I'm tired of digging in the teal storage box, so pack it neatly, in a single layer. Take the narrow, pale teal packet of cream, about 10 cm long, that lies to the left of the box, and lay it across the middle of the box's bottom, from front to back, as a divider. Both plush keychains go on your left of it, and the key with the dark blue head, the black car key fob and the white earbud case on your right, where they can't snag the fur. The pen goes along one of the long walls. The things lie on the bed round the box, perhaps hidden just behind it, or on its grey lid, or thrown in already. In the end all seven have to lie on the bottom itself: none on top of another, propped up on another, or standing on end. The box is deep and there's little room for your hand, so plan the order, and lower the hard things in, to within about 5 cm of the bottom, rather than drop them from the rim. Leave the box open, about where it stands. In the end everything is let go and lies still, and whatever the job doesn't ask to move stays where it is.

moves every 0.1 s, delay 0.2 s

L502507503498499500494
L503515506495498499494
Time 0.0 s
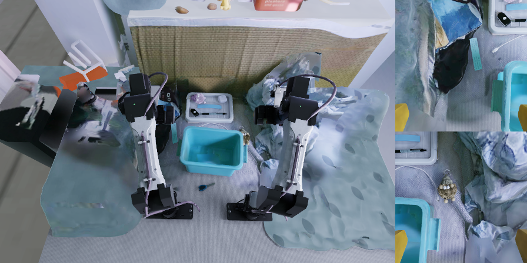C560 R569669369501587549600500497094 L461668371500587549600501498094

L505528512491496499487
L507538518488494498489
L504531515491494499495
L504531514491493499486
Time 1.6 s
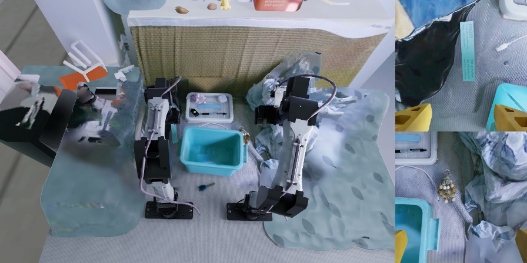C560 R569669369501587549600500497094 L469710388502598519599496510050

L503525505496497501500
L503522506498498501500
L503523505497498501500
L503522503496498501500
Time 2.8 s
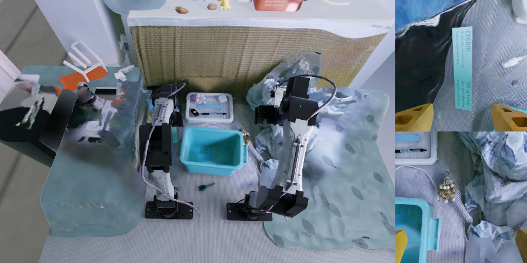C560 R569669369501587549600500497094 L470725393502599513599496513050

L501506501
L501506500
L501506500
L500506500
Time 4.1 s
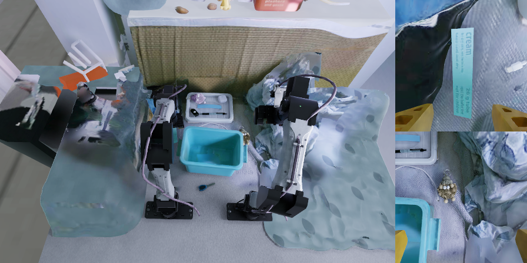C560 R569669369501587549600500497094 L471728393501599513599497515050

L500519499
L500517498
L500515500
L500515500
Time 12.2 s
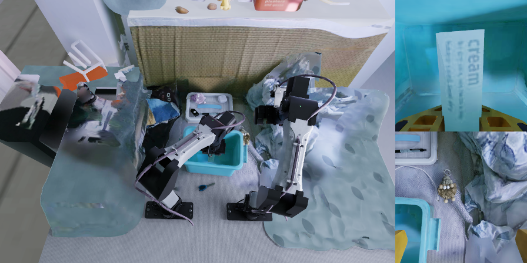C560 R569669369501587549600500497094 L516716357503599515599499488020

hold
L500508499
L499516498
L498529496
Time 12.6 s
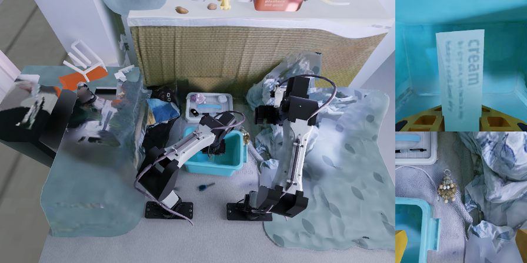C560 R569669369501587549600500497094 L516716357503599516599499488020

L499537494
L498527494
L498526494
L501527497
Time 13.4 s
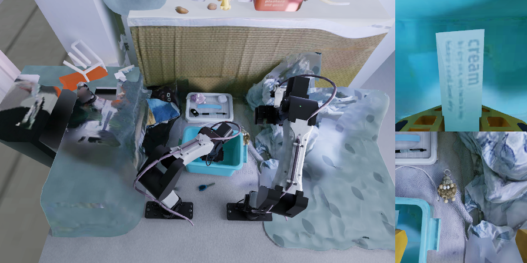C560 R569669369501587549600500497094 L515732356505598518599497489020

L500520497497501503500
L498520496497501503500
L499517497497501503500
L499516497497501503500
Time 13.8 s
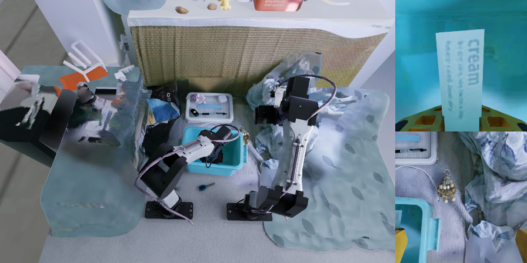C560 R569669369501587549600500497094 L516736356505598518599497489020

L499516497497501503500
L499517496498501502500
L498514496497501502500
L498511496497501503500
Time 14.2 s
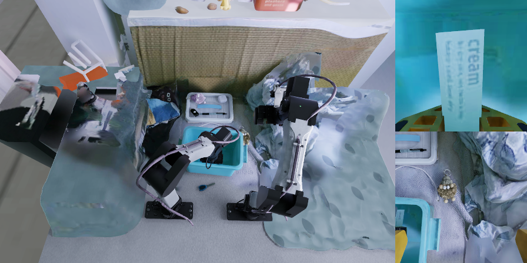C560 R569669369501587549600500497094 L516739356505598518599497489020

L499509497497501503500
L499508497497501503500
L499507497498501502500
L499507497498501502500
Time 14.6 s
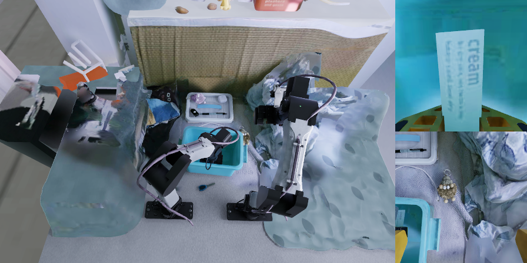C560 R569669369501587549600500497094 L515740356505598518599497489020

L500505498
L500504498
hold
hold
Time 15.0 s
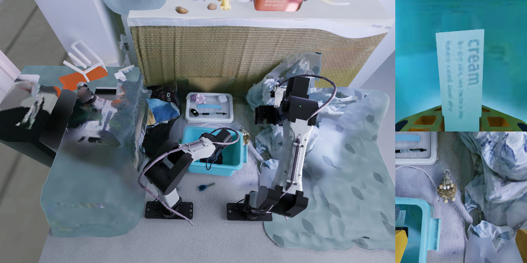C560 R569669369501587549600500497094 L515742355503599516599499489020

hold
hold
L500500500500500500514
L500500500500500500513
L500500500500500500508
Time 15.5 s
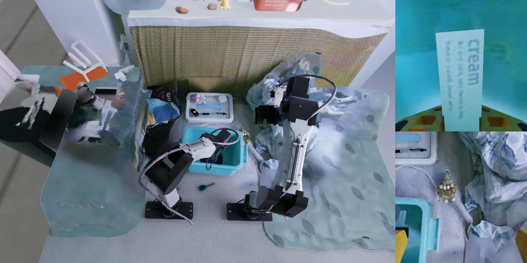C560 R569669369501587549600500497094 L515742355503599516599499489025

hold
hold
hold
L501492501
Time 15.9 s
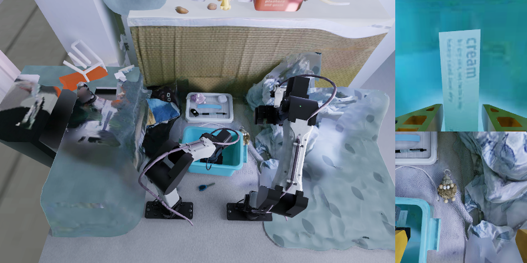C560 R569669369501587549600500497094 L515742355503599516599499489032

L502483502
L503471504
L507460508503500497500
L508454509504500496500
L508451509505500495500
L501450509505500496500
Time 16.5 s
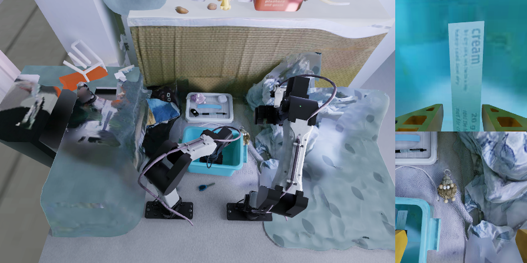C560 R569669369501587549600500497094 L514735354500599512599502489032

L493449509504500496500
L494461509505500496500
R498506503498500499500 L487465511505500495500
R496512506495500499500 L477466509503500497500
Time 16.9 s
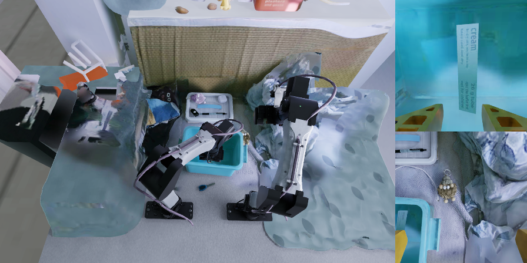C560 R569669369501587549600500497094 L513724354500599513599502488032

R495518509493500498500 L470461510503500497500
R493526514490500498500 L472458511504502496500
R492531517488501497500 L471459510504503495500
R491533519487501496500 L471461509504503495500
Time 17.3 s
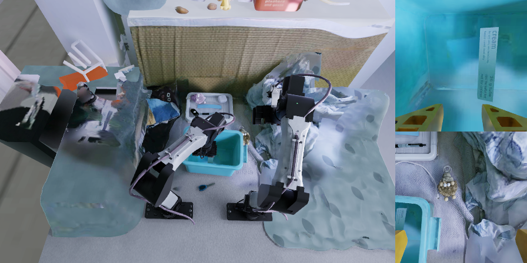C560 R567673371502590543600499498094 L503714355499599513600502491032

R491536519486501495493 L470465508503503496500
R491537520486502494493 L469468508503504496500
R491538520486502494500 L468470507502504496500
R494527515491502495500 L478476505502504496500
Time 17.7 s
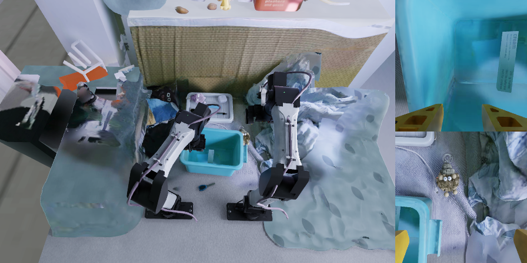C560 R564683376504596529600495500089 L493707357499599514600502492032

R494525516491502495500 L477479506502505496500
R492526517490501495500 L472482505501504496500
R489533521487501495500 L464482507501504497500
R492522518492501496500 L475485505501504497500
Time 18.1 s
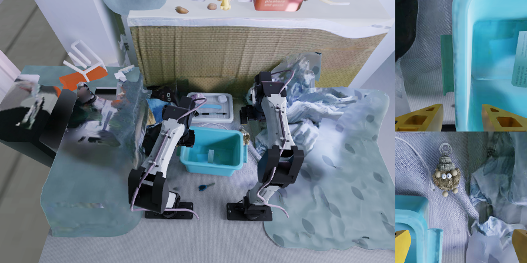C560 R560696381510599513600490501088 L482702359499599512600502492032

R492518519493501495492 L475487506501505497500
R491518521492500495492 L471489506499505497500
R488527524489500495500 L464490507499504498500
R491522518491500496500 L476491506500505498500
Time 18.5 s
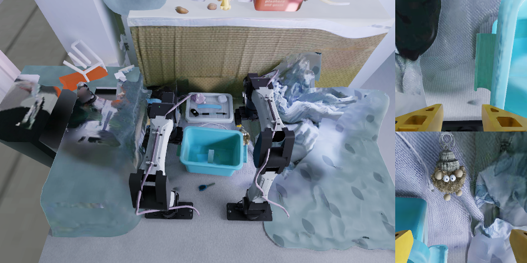C560 R557706386514599499599486503080 L470699360499600510600502492032

R492521518492500495500 L475491506500505498500
R491520521492500495500 L470490507500504498500
R488527526490500495500 L462489508499503498500
R490523519492500496500 L474491506500503498500
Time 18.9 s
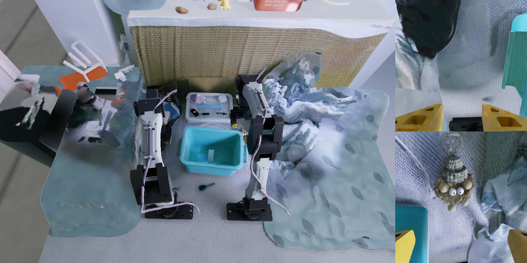C560 R555715391518597485598483505080 L460698361499600507600502491032

R494512513498500497500 L473491506501504498500
R497498508502500498500 L469490506500503498500
R498493507504500498500 L463489507500502498500
R498494506503499499500 L473492506500503498500
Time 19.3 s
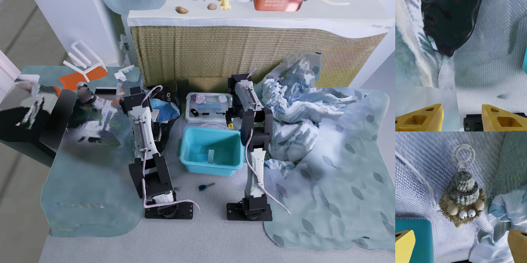C560 R553723394520595475598481507080 L451698362499600504600502491032

R498495505 L478492504501504499500
R497495505 L480491504501503499500
R497496504 L479491504
R498497503 L481493503
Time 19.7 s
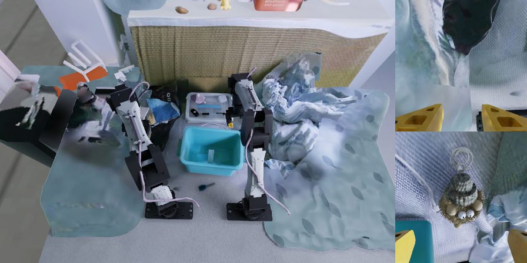C560 R553722395521595477598480507080 L441697364499600502599501489032

R500498502 L485493502
L487493501501501499500
L488493501
L488493501
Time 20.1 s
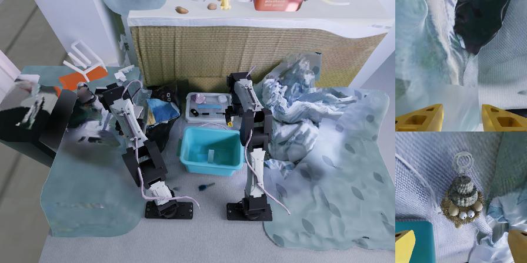C560 R552721396522595479598480507080 L436696365500600501599501488032

L488493501
L488493501501500499500
L492494501
L494495501
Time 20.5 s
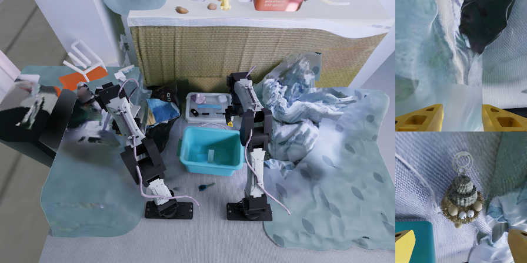C560 R552721396522595478598480507080 L433696365500600500599500488032

L496494500
L496494500
L496494500
L497494500
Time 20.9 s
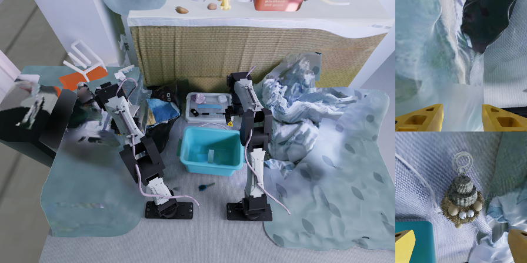C560 R552721396522595479598480507080 L432696365500600500599500487032

L497495500
L499498500
hold
hold
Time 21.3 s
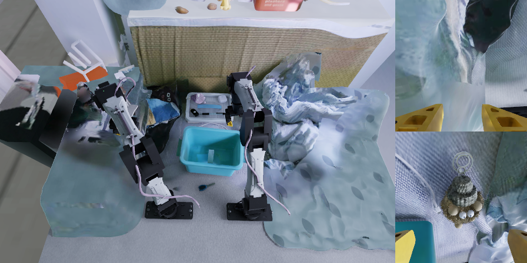C560 R552721396522595479598480507080 L431694365500600501599501488032

hold
hold
hold
hold
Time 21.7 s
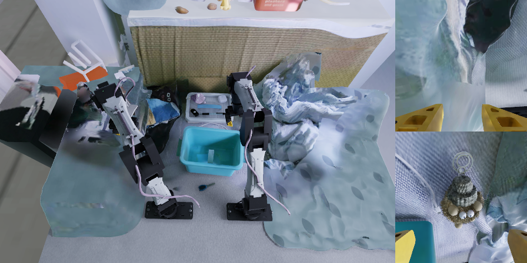C560 R552721396522595478598480507080 L431694365500600501599500488032

hold
R501507496496500500500
R503514493492500499500
R506526488488499499500
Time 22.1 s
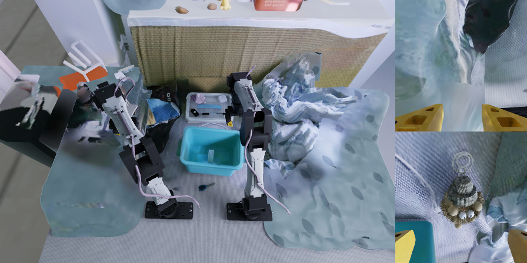C560 R552722395522595478598480508080 L431694365501600501599500488032

R508531486487498499500
R507524487489498500500
R509522485492499500500
R509521484495499500500
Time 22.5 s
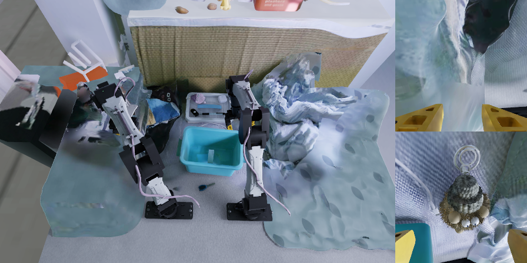C560 R553729393523592467597479510080 L431694365501600501599500488032

R509520484497498500500
R508513486
R507505489
R505498493
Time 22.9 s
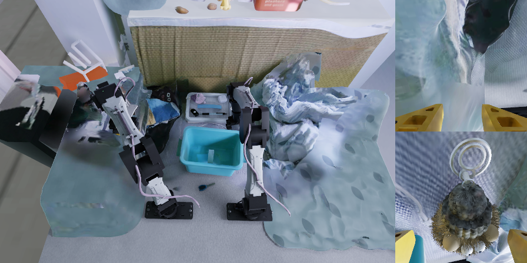C560 R555738389523589462597480511080 L431694365501600501599500488032

R504495495
R503496497
R503497497
R502498497
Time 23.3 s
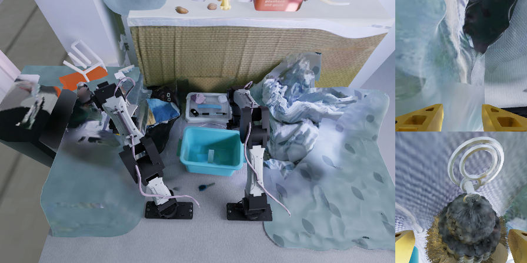C560 R556741388523589461597480512080 L431694365501600501599500488032

R502498497
R503496497
R503494497
R503494497
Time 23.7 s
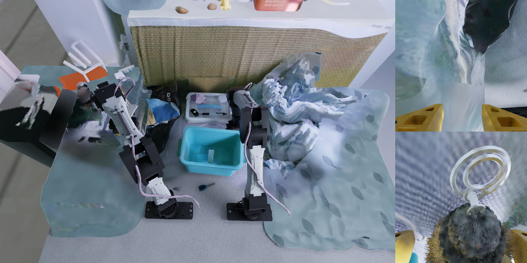C560 R556742388523590462597480512080 L431694365501600501599500488032

R502494497
R502494497
R502493498
R502493500
R501495500
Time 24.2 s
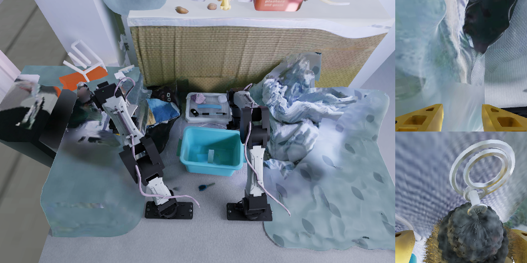C560 R556742387523590462597480512080 L431694365501600501599500488032

hold
hold
hold
hold
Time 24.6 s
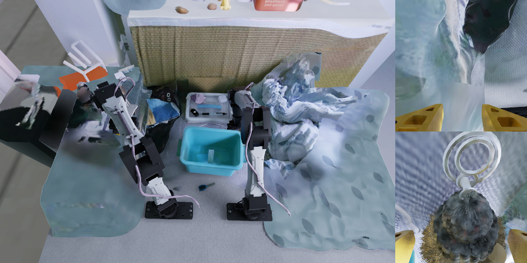C560 R556740387524590463597480513080 L431694365501600501599500488032

hold
R500501500500501500495
R500501500500501500495
R500501500500501500494
R500501500500501500494
R500501500500500500494
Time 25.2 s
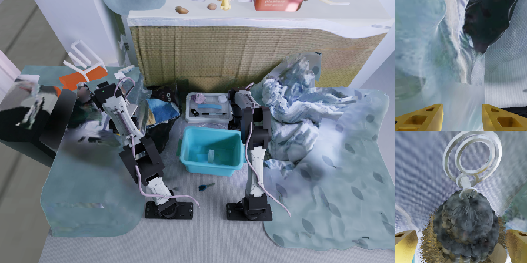C560 R556740387524590463597480513074 L431694365501600501599500488032

R500501500500500500494
R500500499499501500494
R500500500500501500494
R499501501500500500494
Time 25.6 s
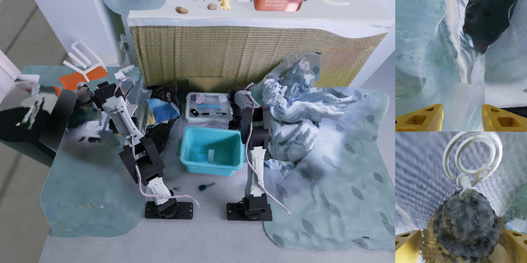C560 R556740387524590463597480513064 L431694365501600501599500488032

R499501501500500500494
R500501501500500500494
R499501501500500500494
R499501501500500500494
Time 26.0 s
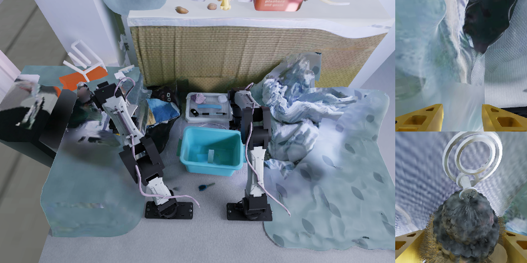C560 R557740387524590463597480513057 L431694365501600501599500488032

R500501501500500500494
R500501501500500500494
R500500501500500500494
R499500501500500500494
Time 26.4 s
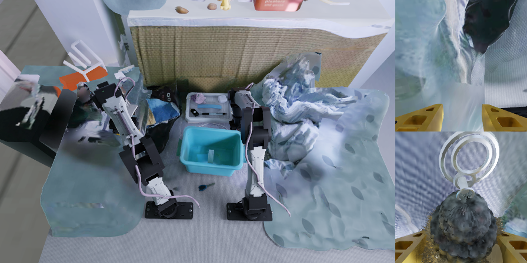C560 R557740387524590463597480513047 L431694365501600501599500488032

R500501501500500500494
R500501501500500500494
R499500501500500500494
R500500501500500500494
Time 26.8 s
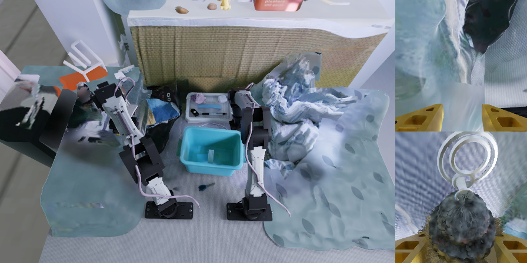C560 R557740387524590463597480513039 L431694365501600501599500488032

R500501501500500500495
R499500501500500500495
R500501501500500500507
hold
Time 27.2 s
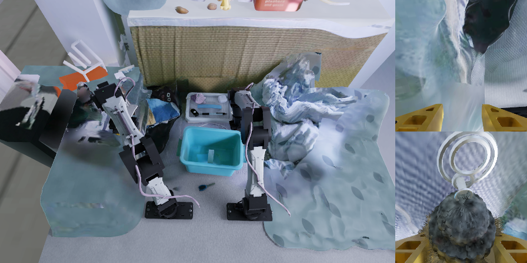C560 R556740387524590463597480513039 L431694365501600501599500488032

hold
hold
R500492501
R500482502
R500470501
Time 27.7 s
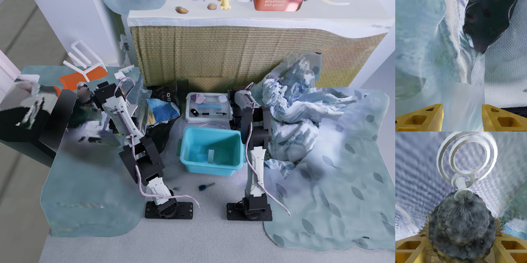C560 R556740387523590464597480513038 L431694365501600501599500488032

R500462500
R500459500504504501500
R499457501509508501500
R499454500515514502500
